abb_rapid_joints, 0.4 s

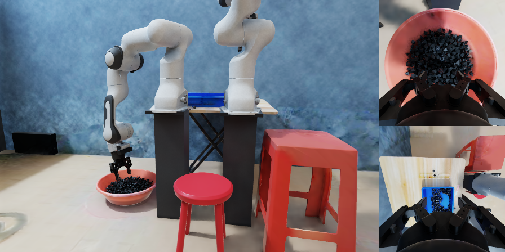R joints 1 -40 0 -154 0 111 45, 324 -155 844, -3 0 -100, -100 -1 3, 85. L joints 66 94 1 -93 -7 170 140, 133 493 121, -11 -27 -96, -93 38 0, 81. Camera -1143 -119 712, 96 17 -21, 17 -99 0
T_ROB_R: MoveAbsJ [0.8,-40.3,-0.1,-153.6,-0.2,111.5,45.4], vmax, fine, tool0;
T_ROB_R: g_MoveTo 84.9;
T_ROB_L: MoveAbsJ [65.7,93.6,0.6,-93.1,-6.8,169.8,139.8], vmax, fine, tool0;
T_ROB_L: g_MoveTo 81.2;

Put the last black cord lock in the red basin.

T_ROB_L: MoveAbsJ [65.6,78.1,0.6,-110.6,-6.8,171.2,139.9], vmax, fine, tool0;
T_ROB_L: g_MoveTo 85.0;
